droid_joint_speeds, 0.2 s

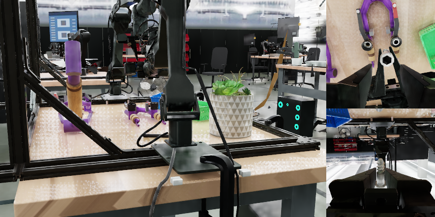R joints -9 105 53 40 -13 0, 40 54 174, -8 97 -23, -100 -8 3, 12. L joints 8 108 111 -82 2 -164, 38 66 232, -2 -20 -98, 99 -16 2, 32. Camera -283 -1223 269, 30 94 -17, 95 -30 0

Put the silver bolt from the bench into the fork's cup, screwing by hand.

[0.00, 0.00, 0.00, 0.00, 0.01, 0.00, 1.00, 0.00, 0.00, 0.00, 0.00, 0.00, 0.00, 0.60]
